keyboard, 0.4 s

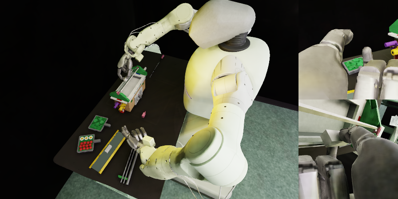R -149 677 757, 15 70 -70, 76 -53 -37, 12, tips -28 -87 195, -25 -102 195, -15 -76 100, 4 -80 92, 22 -87 79. L -122 672 391, -64 -44 63, 10 76 64, 30, tips -34 85 195, -33 122 194, -12 79 98, 5 80 91, 24 86 80. Camera 863, 0 76 65, 100 0 0

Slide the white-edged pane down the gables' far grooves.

R> a3 f3 w2 x12
